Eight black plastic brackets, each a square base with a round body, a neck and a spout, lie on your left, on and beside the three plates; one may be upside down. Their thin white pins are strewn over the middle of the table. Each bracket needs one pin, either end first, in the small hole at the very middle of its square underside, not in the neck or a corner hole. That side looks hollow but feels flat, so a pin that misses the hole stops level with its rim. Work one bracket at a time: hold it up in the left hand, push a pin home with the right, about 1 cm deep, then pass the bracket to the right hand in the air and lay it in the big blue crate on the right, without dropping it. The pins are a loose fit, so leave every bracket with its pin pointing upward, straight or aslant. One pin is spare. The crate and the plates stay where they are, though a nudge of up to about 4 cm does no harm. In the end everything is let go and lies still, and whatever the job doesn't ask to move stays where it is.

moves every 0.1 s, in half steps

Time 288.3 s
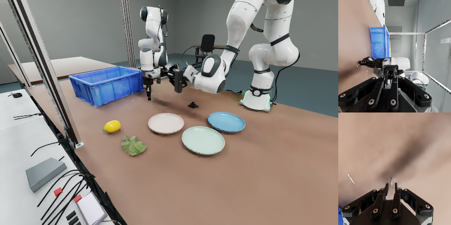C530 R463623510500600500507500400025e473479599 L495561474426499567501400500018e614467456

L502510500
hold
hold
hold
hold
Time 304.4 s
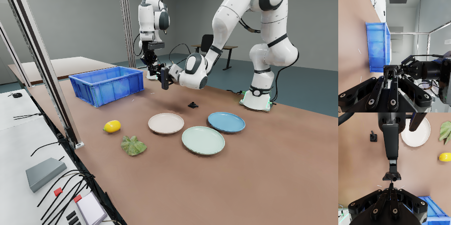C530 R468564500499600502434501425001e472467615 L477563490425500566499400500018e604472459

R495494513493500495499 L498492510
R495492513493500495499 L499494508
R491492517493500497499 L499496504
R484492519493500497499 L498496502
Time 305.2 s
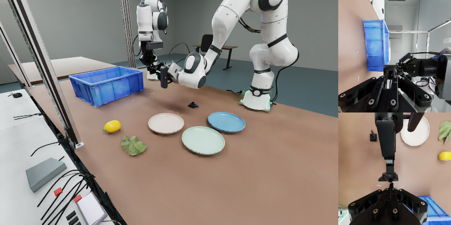C530 R466565501501600501434501425001e470466616 L476561493426499567501400499018e604472459

R481490525496518499499 L502508488
R479490525496526499499 L503508486
R478488520496538499499 L503508486
R476488518498546498499 L502508488
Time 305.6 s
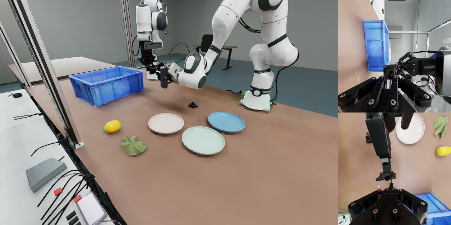C530 R464564500500600500426500433001e470466616 L476562492426499567501400499018e604472459

R477488512498552498499 L504508491
R480488509498552498499 L503506496
R484488507498540498499 L504506499
R485490503500538500499 L504504503
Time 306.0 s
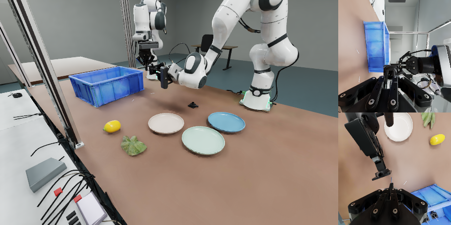C530 R462564500501600499413500451001e470466616 L476562491425499566501400500018e604472459

R486490499500540500499 L504504503
R486492497500540500499 L504504503
R486492497502538500499
R486492499502534502499
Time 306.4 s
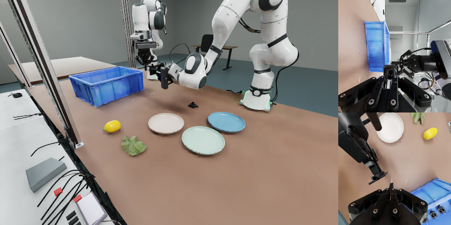C530 R461564498501600498406500466001e470466615 L477562491425500566500400499018e604472459

R487492502502530502499
R491492506502522500499
R492490511502518500499
R492490513502512500499
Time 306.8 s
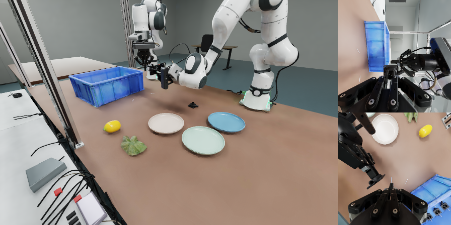C530 R461564497500600498403500474001e471467614 L477563491425500566500400499018e604472459

R491490515502510500499
R491490515502508500499
R493490515502508500499
R495492515502506500499
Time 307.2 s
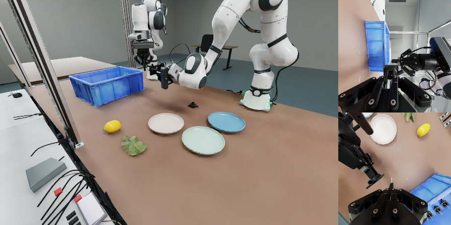C530 R460563497500600499403499477001e471467614 L477563491425500566500400499018e604472459

R498494512
R500496510
R501496508
R501496506
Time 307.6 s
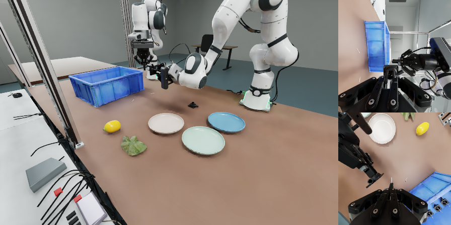C530 R460563498499600499402499479001e471467615 L477563491425500566500400500018e604472459

R501496506
R501498506
R501498506
R501500506
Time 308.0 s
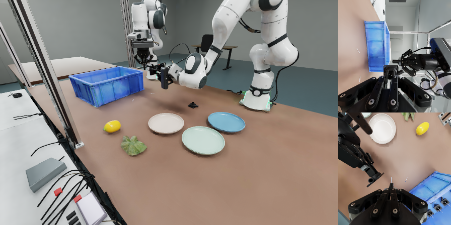C530 R460562498500600499402500479001e471467615 L477563491425500566500400500018e604472459

hold
hold
hold
hold
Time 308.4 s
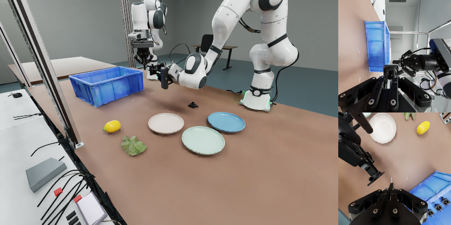C530 R460562499501600499402500479001e471466616 L477563491425500566500400500018e604472459

R499502496
R499502496
R497502495
R497502495
R497502495
R497502495
R497502495
R497500495
R496502497
R496502497
R496502497
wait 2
R508502501
R517504505
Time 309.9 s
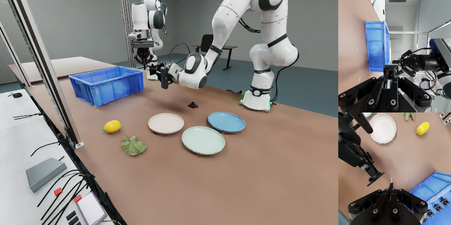C530 R460563499500600499402500478001e471466616 L477562491425500566500400500018e604472459

R529504509502498500499
R536504513
R540502514
R540500516
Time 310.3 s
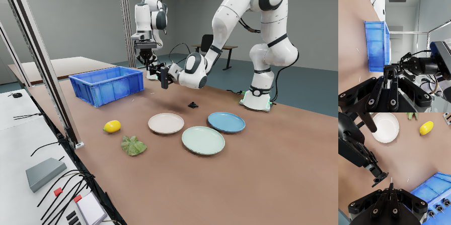C530 R465564500500600500403500477001e472466616 L477562491425500566500400500018e604472459

R534498514
R528496515
R520494514
R516492513
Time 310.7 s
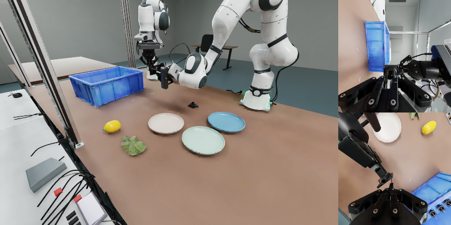C530 R468564500499600500403499477001e473466616 L477562491425500566500400500018e604472459

R512492512
R510492512
R508492512
R508492512
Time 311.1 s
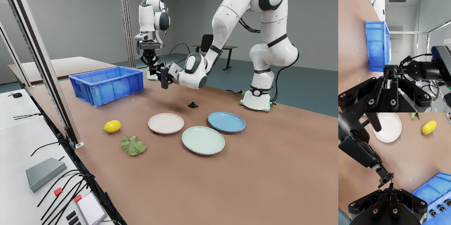C530 R469564500499600500403499477001e473466616 L477562491425500566500400500018e604472459

R506492511
R504494509
R499496504
hold
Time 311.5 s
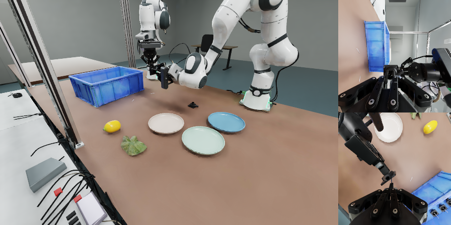C530 R470563502500600500403500477001e472465618 L477562491425500566500400500018e604472459

R496502497
R496502497
R499502496500488500499
R499502496500476500499
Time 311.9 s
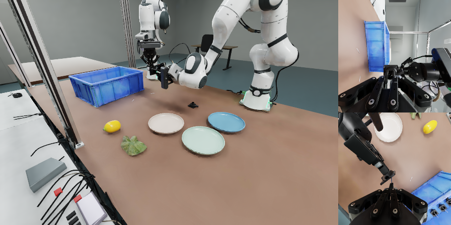C530 R470563502500600500403500477001e472465618 L477562491425500566500400500018e604472459

R499502496500464500499
R499502496500458500499
R499502496500456500499
R501502496500456500499
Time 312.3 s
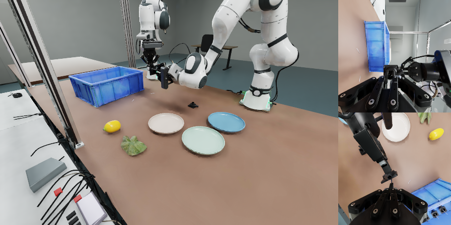C530 R469563502500600500409500459001e472465618 L477562491425500566500400500018e604472459

R501502496500454500499
R501502496500454498499
R499502496500454498499
R501500496502454498499
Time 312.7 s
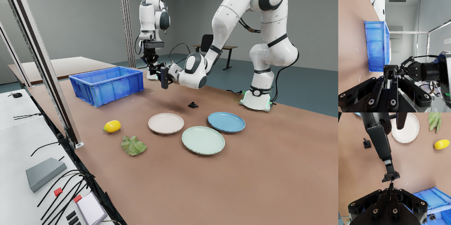C530 R469563502499600499419499441001e472465618 L477562492425500567500400500018e604472459

R499500494502462498499
R499500492502470498499
R498500487503476496499 L499498496
R495500483503480496499 L499498496
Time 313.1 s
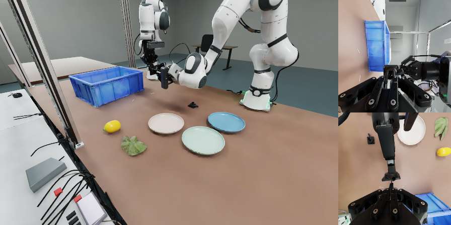C530 R468563502499600499428499431001e471465618 L477563492425500567500400500018e604472460

R497500481502480498499 L499498496
R497500481502482498499 L499498496
R502502480502486498499 L499498496
R504502480502490498499 L499500496
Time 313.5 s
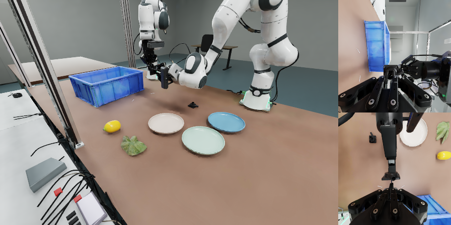C530 R468563501500600499432499427001e471465618 L477562492425500567500400500018e604472459

R506504479502492498499
R508504479502492498499
R510504479502494498499
R514504478502494498499
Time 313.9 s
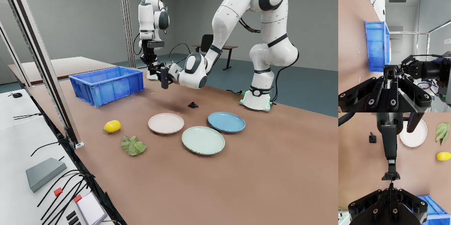C530 R468563500499600499432499426001e471465617 L477562491425500566500400500018e604472459

R514504480502494498499
R516504481504494499499
R515504483505494497499
R515504483505494497499
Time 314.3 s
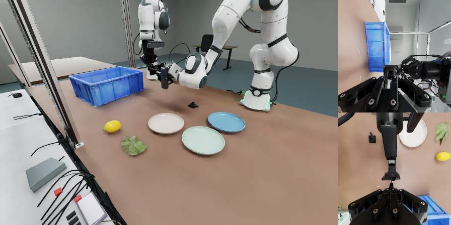C530 R468563500499600499432498426001e471466617 L477562491425500566500400500018e604472459

R515504485505494497499 L499500504
R515504485505494497499 L499500506
R515504485503496496499 L499500506
R515504485 L499498506
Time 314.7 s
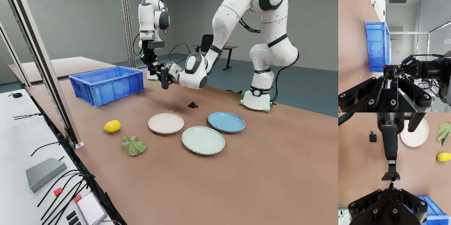C530 R469563499499600501434500425001e472467615 L477563491425500566500400500018e604472459

R515502486 L499498506
R503500494 L499498504
L497496504
L497496506
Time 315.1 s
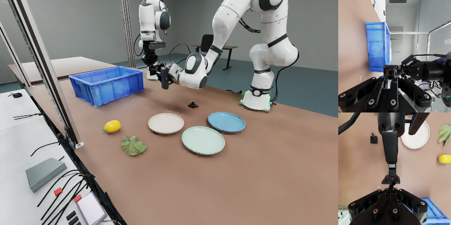C530 R470564498500600501434501424001e472468614 L477563490425500566500400500018e604472459

L497496506
L497496506
L497496506
R498498500498500500540 L497496506
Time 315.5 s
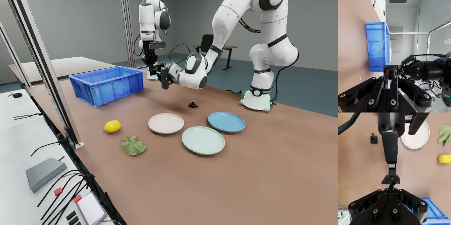C530 R470564498500600501434501425002e472468614 L477563490425500566500400500018e604472459

R498498500498500500540 L497496506
R498498500498500500540 L499496506
R494498501500500502540
R493500503500500502540 L501506492
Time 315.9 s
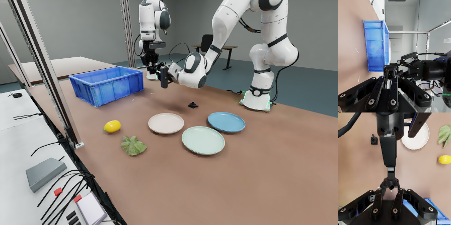C530 R471564497501600500434501425041e472468614 L476562492426499567501400500018e604472460

R493500503500500502540 L501506492
R493500503500500502529 L501508492
R493500505500500502516 L501508492
R495500505 L501506492
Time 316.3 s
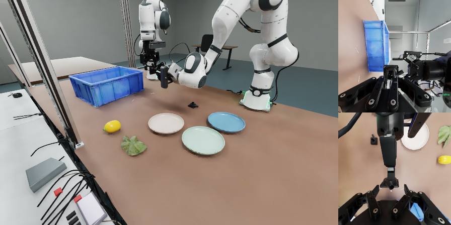C530 R471564497501600500434501425082e472468614 L476562492425499567501400500018e604472459

R495500505 L501506494
R495500505 L503506496
R495500505 L502504498
R495500505
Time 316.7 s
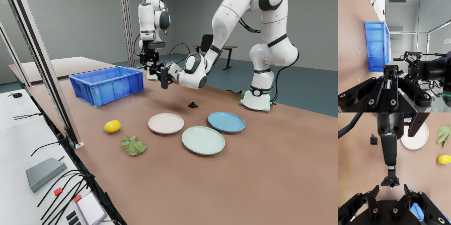C530 R470564497501600500434501425082e472468614 L476562491425500566500400500018e604472459

R497500506
R499500504
R501498504
R502494502495500495500 L502496500502500502490
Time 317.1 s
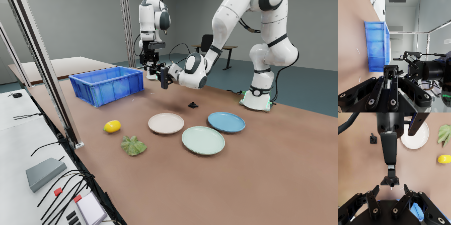C530 R470564497500600500434500425082e472467614 L476563491425500566500400500018e604472459

R500490498490500488500 L500492498503500505490
R501482496480500476500 L501484494506500509490
R503476496474500467500 L502480488510500512490
R507472497469500458500 L501478484514498515490
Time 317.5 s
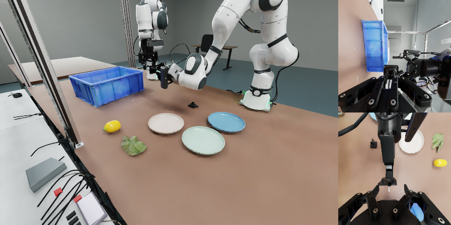C530 R469562495508599490435498424082e469465618 L477560491426495567503400496018e604473459

R506468499468500453500 L499478482513498517490
R507466497468500453500 L499478482513498519490
R509466496466502455500 L497476481513496519490
R512464490466502455500 L493474480513496519490
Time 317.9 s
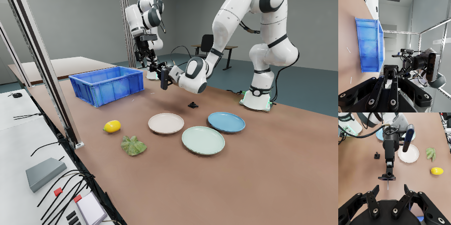C530 R469558494529592474435499424082e463461624 L478557489427486567509401489018e603474456

R514464488465502457500 L491474480513496519490
R515462486465500457500 L488472479512494521490
R513460484465500457500 L486472479514494521490
R512458480465502457500 L484472479514494521490
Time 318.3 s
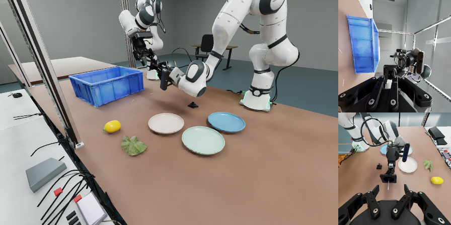C530 R470555493545581461435500424082e460460628 L479554487429478566515403484018e602476454

R510456478463502459500 L484472479514494521490
R511456476463502459500 L482472478514492521490
R512454478463500459500 L482472478514492521490
R514456480469500462500 L481474480513492519490
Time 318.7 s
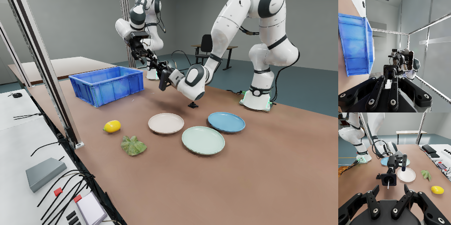C530 R471551490558563448434499425082e458459629 L479551485431468565523405477018e599479451

R512456480470500464500 L483474483513492517490
R510460479475500471500 L483478483510492514490
R510464479478498476500 L483480485510492512490
R508472479485500483500 L484484487506492509490
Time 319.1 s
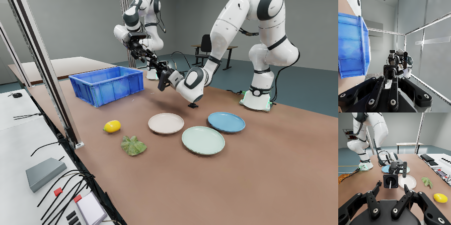C530 R472548490566547441434500425082e457459629 L478549484433461563527408472018e598481450

R508478477490500488500 L484486489504492509490
R511486474492500490500 L485488491503492507490
R516490470493500493500 L485490491503492507490
R516494466493500493500 L487490492503492507490
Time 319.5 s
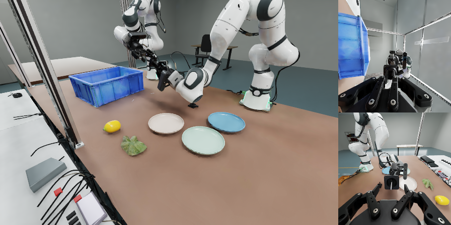C530 R473547490567545441434500425082e457459629 L478548484433460563528408472018e598481449

R517496464495500493500 L487490492503492507490
R515496462495500495500 L489492494503494505490
R514494460493500495500 L493496495
R509490461493500495500 L494500497
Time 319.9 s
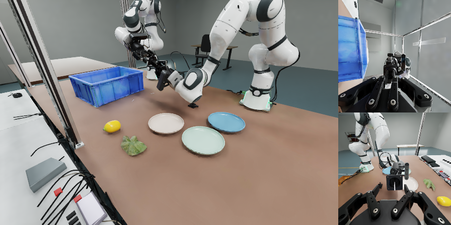C530 R475548489568545441434500425082e458460628 L476547483432458560531409472018e597482449

R507490463493502495500
R505488464495502495500
R504486466493502495500
R504486466493500495500
